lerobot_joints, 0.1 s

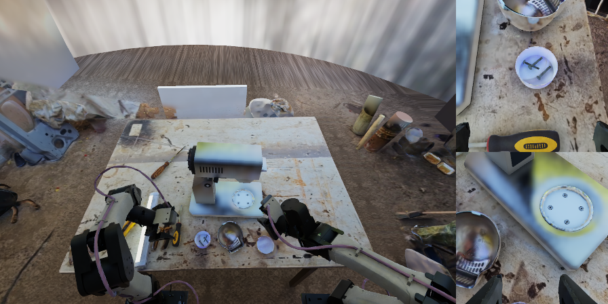R joints 42 67 40 -12 -3 -3, 253 -70 179, 53 55 -64, 72 -69 0, 36. L joints 19 89 58 -75 42 115, 227 268 147, 2 -70 -72, -100 0 -3, 81. Camera -86 46 924, 66 2 -75, 2 -100 -1
{"right_j1.pos": 41.9, "right_j2.pos": 67.5, "right_j3.pos": 39.6, "right_j4.pos": -12.2, "right_j5.pos": -3.3, "right_j6.pos": -2.8, "right_grip.pos": 40, "left_j1.pos": 18.6, "left_j2.pos": 89.2, "left_j3.pos": 57.7, "left_j4.pos": -74.6, "left_j5.pos": 41.8, "left_j6.pos": 115.5, "left_grip.pos": 90}

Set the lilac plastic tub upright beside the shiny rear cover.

{"right_j1.pos": 41.9, "right_j2.pos": 67.5, "right_j3.pos": 39.6, "right_j4.pos": -12.2, "right_j5.pos": -3.3, "right_j6.pos": -2.8, "right_grip.pos": 40, "left_j1.pos": 19.0, "left_j2.pos": 89.5, "left_j3.pos": 58.7, "left_j4.pos": -77.1, "left_j5.pos": 40.8, "left_j6.pos": 116.3, "left_grip.pos": 92}
